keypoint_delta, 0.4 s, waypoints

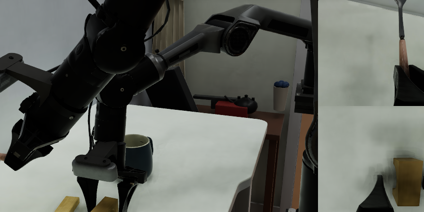R -98 419 671, -7 98 -20, -94 0 34, 59. L -193 237 508, -64 75 16, 15 -8 99, 11. Camera 439, 0 31 95, 100 0 0

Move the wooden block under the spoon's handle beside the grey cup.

R526382533504499497498501507 L514510516508508495509505518
